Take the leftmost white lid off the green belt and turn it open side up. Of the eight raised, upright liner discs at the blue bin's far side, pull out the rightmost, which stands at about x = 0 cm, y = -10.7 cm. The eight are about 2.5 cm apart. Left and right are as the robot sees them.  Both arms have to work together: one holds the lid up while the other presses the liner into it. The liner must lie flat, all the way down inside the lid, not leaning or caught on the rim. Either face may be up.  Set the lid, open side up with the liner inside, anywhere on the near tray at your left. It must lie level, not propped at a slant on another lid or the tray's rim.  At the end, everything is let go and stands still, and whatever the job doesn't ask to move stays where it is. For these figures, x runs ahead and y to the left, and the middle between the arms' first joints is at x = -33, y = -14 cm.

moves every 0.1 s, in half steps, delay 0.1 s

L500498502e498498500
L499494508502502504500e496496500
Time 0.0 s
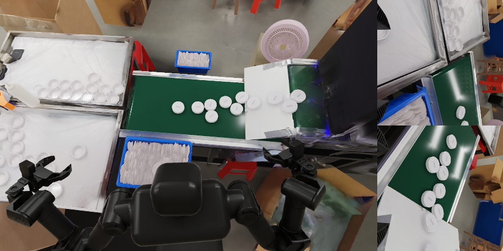C570 R592752321463558572589500546094e590756214 L347755302533559573592498460095e383758211

L499488516501504508500e490490499
L500484524503506512500e484484499
L503478534505508516500e480478498
L509472543505508518500e476474500
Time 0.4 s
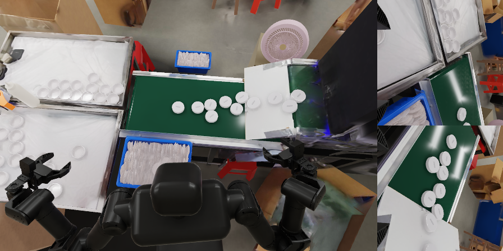C570 R592752321463558572589500546094e590756214 L347752305531559574590505458095e381756211

L514466551506510521500e472468502
L521462558508514521500e468464503
L531458567510516523500e465458507
L540454573512518523500e463454509
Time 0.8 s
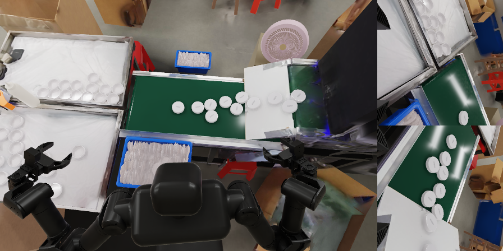C570 R592752321463558572589500546094e590756214 L349745317528559576585521452095e375750211

L554452579514520521500e463450513
L567452584514520519500e462446517
L585452585517522517500e462444523
L601454584519524514500e464442527
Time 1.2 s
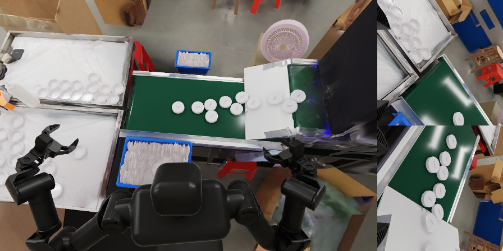C570 R592752321463558572589500546094e590756214 L363732336531553579572541445095e367738215

L616458582517526507500e465440531
L632462577518526503500e467438539
L643466572518524499500e470438546
L654474561515524493500e474438550
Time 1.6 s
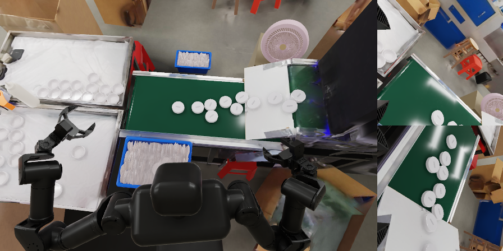C570 R592752321463558572589500546094e590756214 L389722352543541580562552441095e360726223

L660478551511522487500e477440558
L661484541510520481500e483444563
L662490531506518476500e487448567
L655502523500514474500e492452574
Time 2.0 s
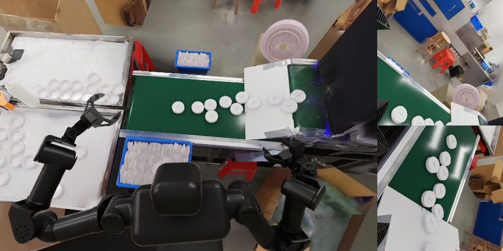C570 R592752321463558572589500546094e590756214 L417716361556529578560550438095e357716234

L649508516494510471500e498456578
L640518511488504469500e503462581
L628526508484500469500e509468583
L616540501478496470500e513472583
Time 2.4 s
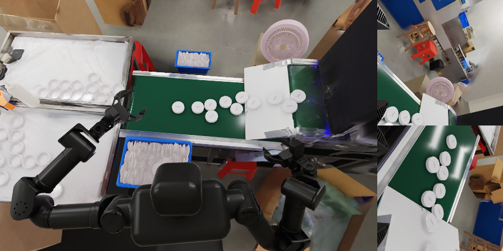C570 R592752321463558572589500546094e590756214 L446716365564518575567534434095e356707249

L602554498472490472500e519478584
L593568495468488475500e523486584
L581584491464484479500e529492583
L570596484461482483500e534498581
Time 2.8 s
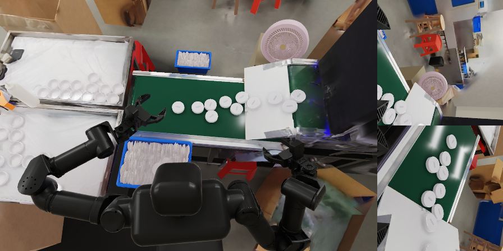C570 R592752321463558572589500546094e590756214 L465727366561520577578506437095e360703266

L560606473459480489500e536502577
L549616464456478496500e540508573
L542620453454480500500e542512570
L533620444455480504500e543514564
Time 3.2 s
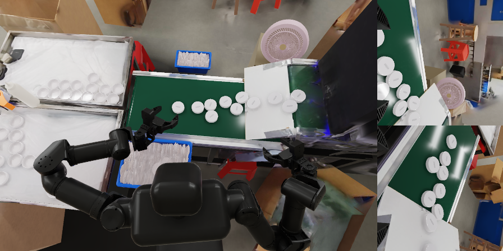C570 R592752321463558572589500546094e590756214 L476750360548542577588482455095e369703283

L521620436457480511500e545518560
L514616425459482515500e544520554
L506606420461482517500e544522548
L499598416462484519500e543522544
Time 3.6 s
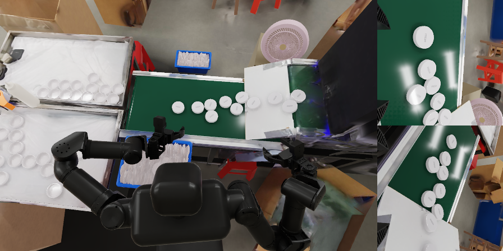C570 R592752321463558572589500546094e590756214 L478771349533565569594480473095e377706293

L495586415466488519500e539520535
L491574419470490520500e538520531
L488562425472492520500e534518527
L487550433476494518500e530518523
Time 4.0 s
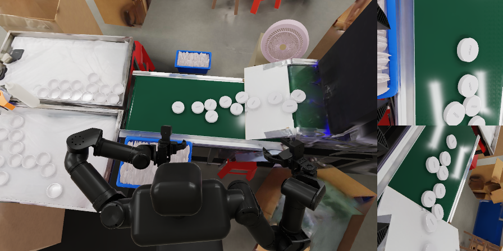C570 R592752321463558572589500546094e590756214 L476789331515584552599491487095e385710301

L487540443483496517500e525516518
L488530451485496513500e521512514
L491522463489498509500e515508509
L496512480494500505500e508506505
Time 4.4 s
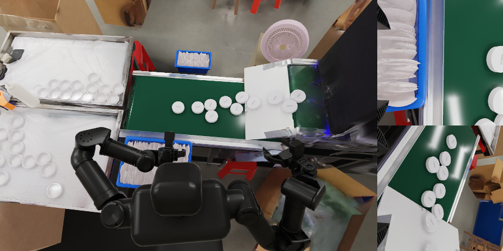C570 R592752321463558572589500546094e590756214 L474794322506590544600498490095e389713304

L497508490e504504502
hold
hold
hold
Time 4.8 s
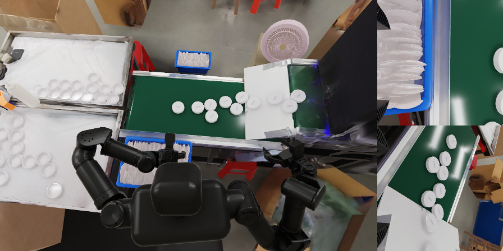C570 R592752321463558572589500546094e590757214 L473795320504591542600500490095e390713304

hold
R500502502e500502502
R497504510502500504500e499506508
R492508521503498508500e497514516
R489514533505498512500e496520524
R484520545505498514500e493526532
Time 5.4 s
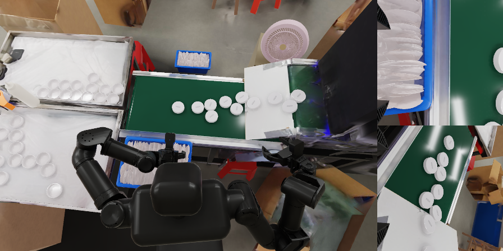C570 R591754325460555573589503546094e590759217 L473795320504591542600500490095e390713304

R478526554507498519500e491530539
R469530566506496521500e490534547
R458534575506494525500e487534555
R445534584506492525500e487534563
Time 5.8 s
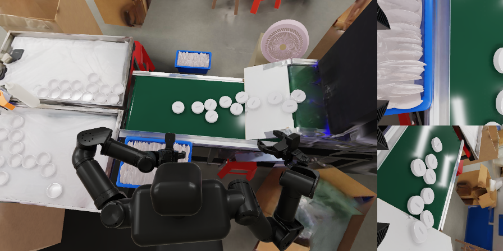C570 R586759336452547574587512548094e588764224 L473795320504591542600500490095e390713304

R432538591504492524500e484534569
R418540596502490524500e482534577
R402540598502486522500e477530580
R385538601500486520500e475526586
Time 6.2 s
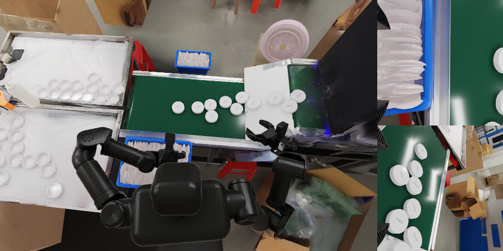C570 R573767354441537572581524553094e585770238 L473795320504591542600500490095e390713304

R371538600499484518500e475520588
R356534595499482514500e472514592
R346534588497482510500e470508592
R337532579496480506500e470502594
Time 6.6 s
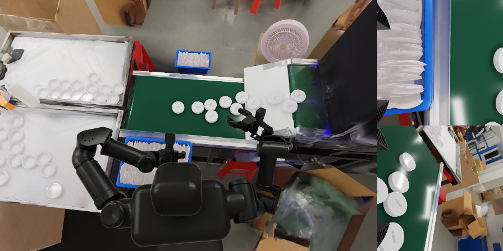C570 R543775376430530565571533562094e579774258 L473795320504591542600500490095e390713304

R336532569496478502500e470496592
R335532557496478496500e469490590
R340536545497480490500e469484584
R349536536499482486500e471480580
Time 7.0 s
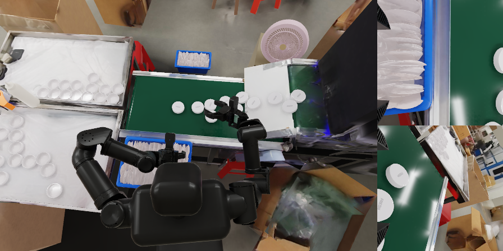C570 R515782388423533555564534569094e574773273 L473795320504591542600500490095e390713304

R363540527499484484500e472476574
R378544520502484480500e472472570
R396546518502486476500e475470566
R414546515504488474500e477468560
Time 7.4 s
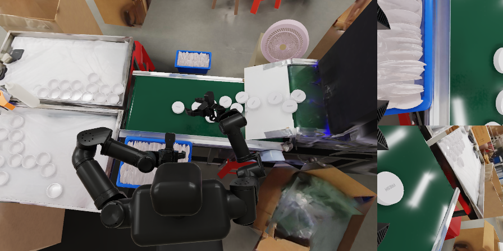C570 R489790393423543547560526576094e568768288 L473795320504591542600500490095e390713304

R431542514506490474500e480468553
R449542514506492476500e480470547
R463538513506494476500e483472541
R477534514506496478500e487474535
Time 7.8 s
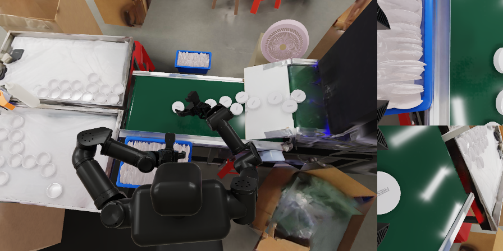C570 R477799396429554544559512580094e564762298 L473795320504591542600500490095e390713304

R483528513507496483500e488476529
R491522513505498484500e492480521
R495518510503498488500e493486515
R497506508502498494500e495492510
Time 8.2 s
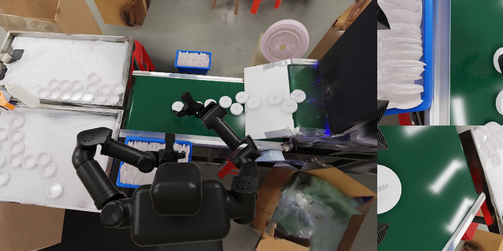C570 R474805399435561545558501581094e562758303 L473795320504591542600500490095e390713304

R500504502e500496504
hold
hold
hold
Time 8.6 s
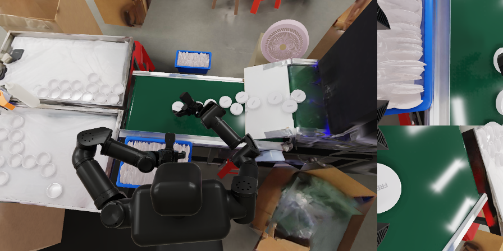C570 R474806399436562545558501582094e562757304 L473796320504591542600500490095e390713304

hold
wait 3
R500502502 L500502500500500500460
R498504502 L502506498500500500460
R498506502 L502508498500500500460
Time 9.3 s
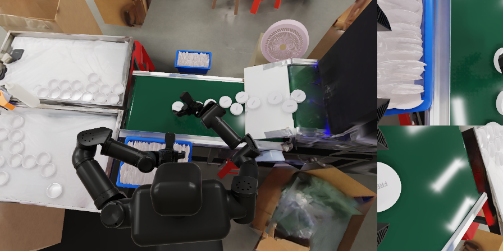C570 R474806399436562546558500581094e562757304 L473796320504591542600500490085e390713305

R496506502 L500508500500498500460e517480511
R496506502 L500508502500498500460e519472514
R494506500 L500504502502500500466
R494506500 L500506500502500500478
